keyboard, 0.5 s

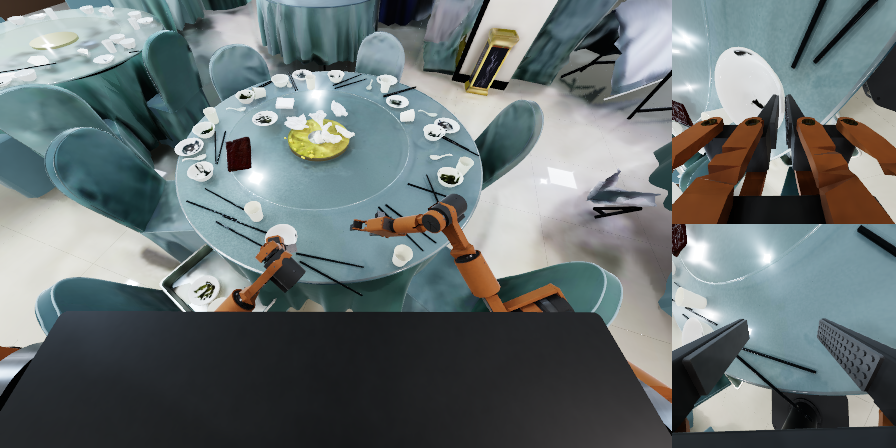R 94 688 413, -38 82 42, 90 43 0, 70. L -181 728 351, -12 89 44, 21 45 -87, 7. Base. Camera 823, 1 84 54, 100 -1 0

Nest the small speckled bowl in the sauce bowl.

R> d51 s32 i11 q7 l3 z2 L> a25 f3 s66 q14 x7
